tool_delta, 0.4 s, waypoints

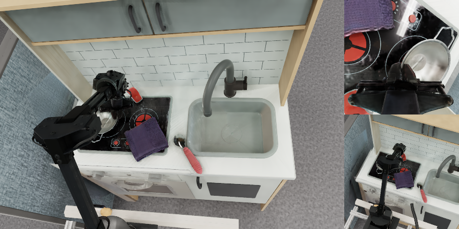R -298 671 376, -35 93 -15, -88 -38 -30, 6. Camera 764, -16 87 47, 98 19 0

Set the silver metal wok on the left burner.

R499498501500499500513
